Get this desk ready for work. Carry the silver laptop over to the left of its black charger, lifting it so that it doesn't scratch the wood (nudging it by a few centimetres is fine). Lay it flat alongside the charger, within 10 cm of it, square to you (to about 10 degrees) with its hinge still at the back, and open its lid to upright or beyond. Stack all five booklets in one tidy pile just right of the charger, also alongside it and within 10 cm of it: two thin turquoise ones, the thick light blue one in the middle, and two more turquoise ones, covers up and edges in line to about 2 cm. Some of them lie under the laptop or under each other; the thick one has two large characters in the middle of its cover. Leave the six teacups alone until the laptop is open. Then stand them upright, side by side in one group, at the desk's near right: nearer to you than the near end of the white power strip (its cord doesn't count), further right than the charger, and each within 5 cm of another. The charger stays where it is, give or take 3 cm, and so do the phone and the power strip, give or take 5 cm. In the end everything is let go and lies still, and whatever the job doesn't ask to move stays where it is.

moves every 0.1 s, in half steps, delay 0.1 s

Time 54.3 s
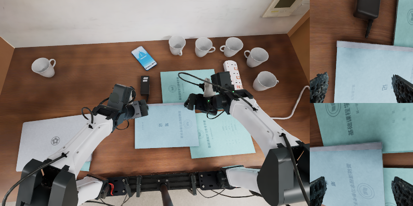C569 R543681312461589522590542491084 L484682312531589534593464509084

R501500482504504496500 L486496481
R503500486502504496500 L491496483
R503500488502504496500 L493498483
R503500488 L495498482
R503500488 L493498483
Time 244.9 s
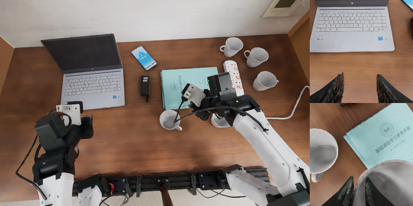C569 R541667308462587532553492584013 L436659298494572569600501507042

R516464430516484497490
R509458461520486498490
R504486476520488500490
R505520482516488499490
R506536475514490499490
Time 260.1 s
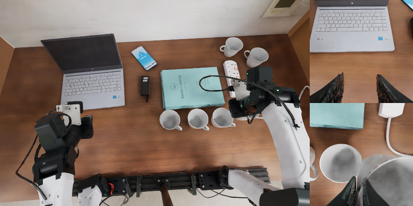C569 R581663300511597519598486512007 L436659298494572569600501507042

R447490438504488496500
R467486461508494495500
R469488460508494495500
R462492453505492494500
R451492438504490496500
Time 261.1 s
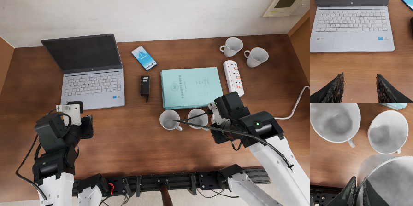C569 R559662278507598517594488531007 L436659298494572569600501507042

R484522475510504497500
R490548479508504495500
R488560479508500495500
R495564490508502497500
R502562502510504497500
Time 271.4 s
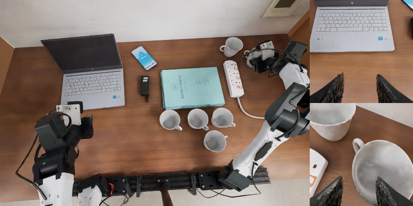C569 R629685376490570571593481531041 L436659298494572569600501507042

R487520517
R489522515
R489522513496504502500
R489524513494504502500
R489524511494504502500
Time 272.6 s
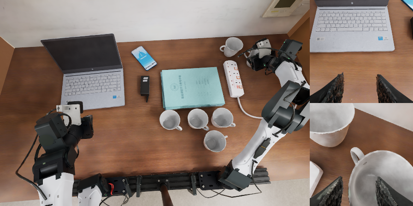C569 R628687381490569572593481532041 L436659298494572569600501507042

R494514495494502502500
R498510494
R498510494
R500506498
R500504498
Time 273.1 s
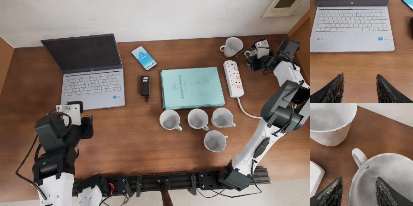C569 R628689381490570570593482531041 L436659298494572569600501507042

hold
hold
hold
hold
R500498500502500500464
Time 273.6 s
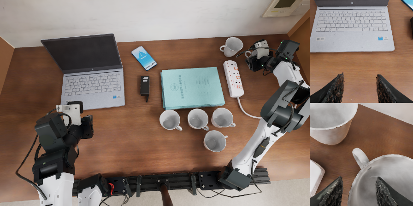C569 R627689380490571570594483531041 L436659298494572569600501507042

R500498500502500500464
R500498500500500500486
R494506496498498502495
R494504496498498502495
R494504496498500502495
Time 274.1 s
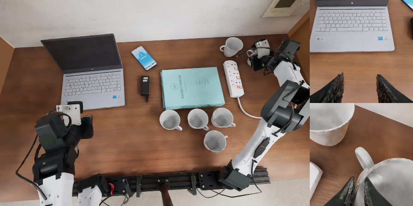C569 R628689381491570571593481530011 L436659298494572569600501507042

R494504496
R494504496
R494506496
R496504496
R496504496
R496504498
R496504498
R496504498
R496504498
R496502498
R496504498
R497474492
R499442486
R498408480
R505376484508498497490
R496366480513496491490
R490352479521492486490
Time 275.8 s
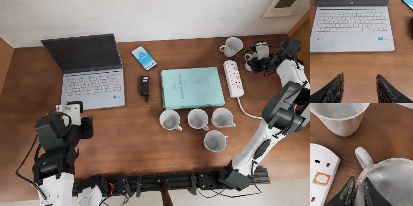C569 R623687372484578560594494533011 L436659298494572569600501507042

R499356492527492482490
R495356490529490482490
R482372479526486480490
R469386464522484480490
R461390463524482480490
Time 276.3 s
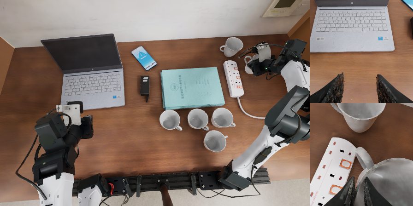C569 R616680363482579559593495536010 L436659298494572569600501507042

R474392482526484480490
R474394482526482480490
R472398476526482480490
R463400465524480480490
R474400482527484482490
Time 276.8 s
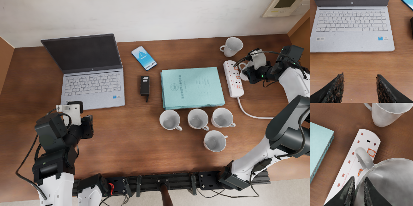C569 R606676351478580556590494543010 L436659298494572569600501507042

R474404480527484482490
R468412473525482482490
R459416461523480482490
R472416480525484484490
R472420478525484484490
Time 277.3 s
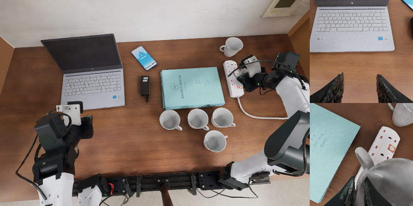C569 R597672341475580554586493550010 L436659298494572569600501507042

R468426473523484484490
R457430461521480484490
R472428478523484484490
R474430478525484484490
R470436472523484484490
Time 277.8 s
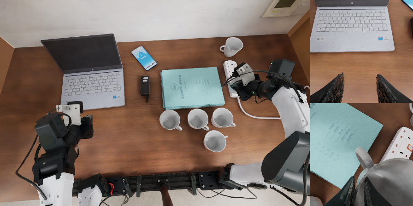C569 R588670331472581551582493557010 L436659298494572569600501507042

R457440461521482484490
R472440480523484484490
R474442478523486484490
R472448472521486484490
R459450459519484484490
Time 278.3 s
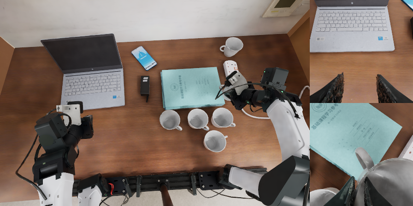C569 R577669319468582547577493564010 L436659298494572569600501507042

R476446480521486486490
R476448480521488486490
R472454474521486486490
R459456459519484486490
R474454478521490488490
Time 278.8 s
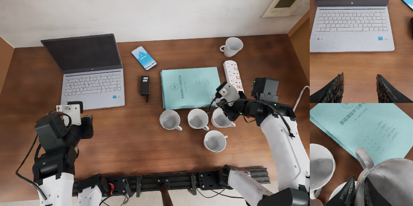C569 R567668308465583543570492571010 L436659298494572569600501507042

R474458480519492488490
R470460474517492489490
R459460461517490489490
R474458480519494490490
R476460482519496492490
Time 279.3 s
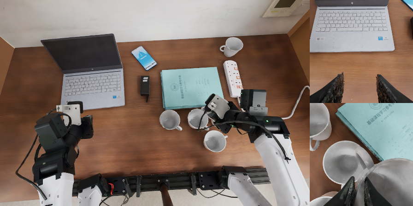C569 R557667297463584539562491578010 L436659298494572569600501507042

R470464476517494493490
R459464463515492493490
R472460482518496495490
R473462484518500495490
R468466476516498495490
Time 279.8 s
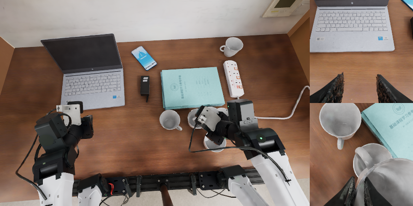C569 R548666287462586535555491583010 L436659298494572569600501507042

R459466463516496497490
R473464484518502499490
R471464486518504499490
R464466479516502499490
R455466467516500501490
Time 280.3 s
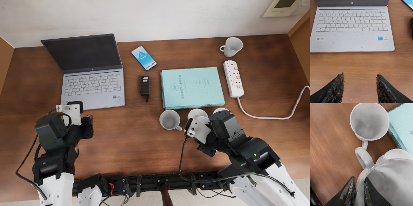C569 R539666275462588529545491589010 L436659298494572569600501507042

R471464488516506503490
R476488498516510505490
R474510500516510505490
R470518498517506507490
R481526514519510509490
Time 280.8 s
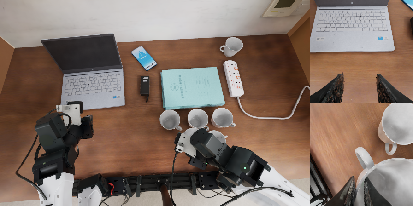C569 R532673265463590524539491592010 L436659298494572569600501507042

R488528527519512511490
R494528531519510509490
R490510531519508509490
R486500531519506511490
R484494531519504511490
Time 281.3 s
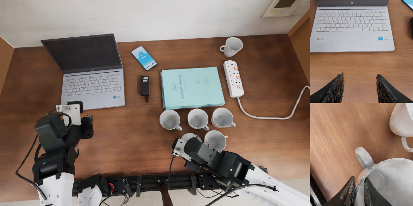C569 R532685264464590526543491590010 L436659298494572569600501507042

R486492531519504511490
R484486531519504511490
R484482531519502511490
R486484529517502509490
R488488527515502507490
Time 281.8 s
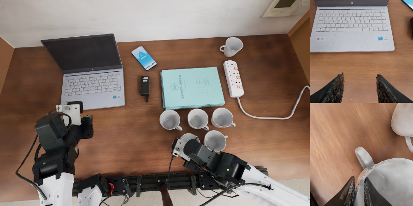C569 R532689265462588529543489589010 L436659298494572569600501507042

R490494525513502507490
R494500523512502505490
R495500518510502503490
R499498514508500501490
R501498512506500500490
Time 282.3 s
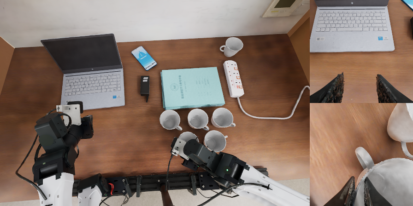C569 R530689267460586532544487589010 L436659298494572569600501507042

R499498512506500500490
R499498512506500502490
R499498512506500502490
R499498512506500500490
R499498512506500500490
R499498512506500502490
R501498512506500502532
R501496510506500500532
R497490512508500501521
R490474521513502507500
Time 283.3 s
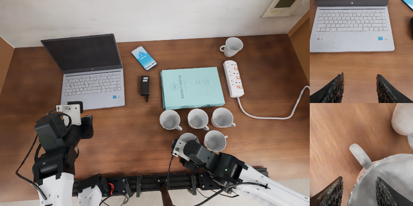C569 R532692266463588530544488589041 L436659298494572569600501507042

R495458516513502507500
R501444510513502507500
R507414517515506513500
R508384529518510519500
R509380561522516524500
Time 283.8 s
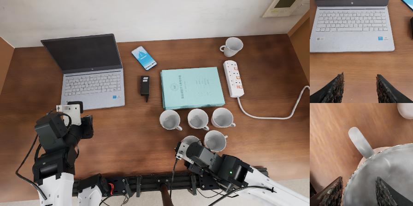C569 R539688262468591527545489589041 L436659298494572569600501507042

R511394585524522524500
R519412591522520520500
R508424570521508514500
R512428571523506512500
R519428583523510512500
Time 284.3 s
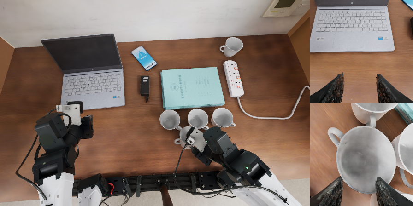C569 R544680272467588535561492579041 L436659298494572569600501507042

R528424598525518512500
R517430583527510510500
R521434585529510510500
R530436594529512510500
R539436607529518508500
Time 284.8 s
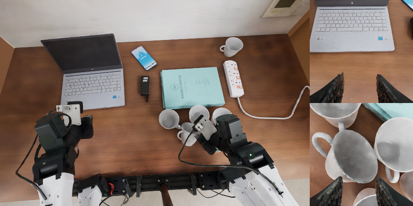C569 R550677284468585541574496567041 L436659298494572569600501507042

R527438584526510504500
R529440584526510504500
R538442595528516504500
R547438611531522506500
R535444585524514502500
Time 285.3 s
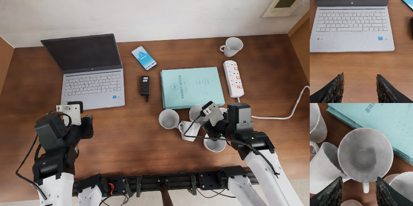C569 R557677297471583547583498556041 L436659298494572569600501507042

R539442585524516502500
R544438599526520502500
R555440610526526504500
R543442587524520502500
R547442586524522502500
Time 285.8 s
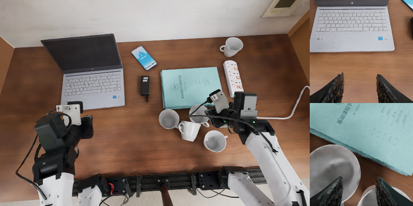C569 R563678308474582551589500545041 L436659298494572569600501507042

R552440598524524502500
R561440613524528502500
R549442590522522500500
R553442588522524500500
R562440597524528500500
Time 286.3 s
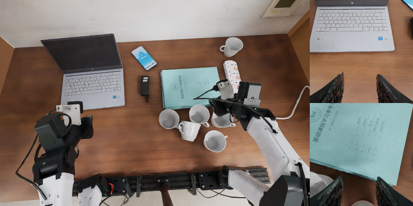C569 R568678319478580555594503533041 L436659298494572569600501507042

R571440613524532500500
R559442590522526496500
R563444589522526496500
R570440597522530496500
R579442612522534496500
